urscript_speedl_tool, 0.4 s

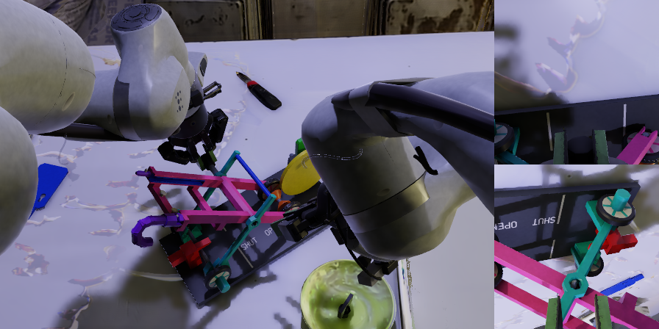R -1 670 416, -61 76 23, -64 -31 -70, 26. L -145 711 593, 10 99 11, 84 -14 53, 19. Camera 846, -7 78 63, 100 9 0

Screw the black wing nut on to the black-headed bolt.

speedl(in_tool([0.000, 0.000, 0.000, 0.00, 0.00, 0.00]), a=5) # right
rq_move(181) # right
speedl(in_tool([0.002, 0.003, 0.002, -0.01, -0.05, 0.06]), a=5) # left
rq_move(255) # left
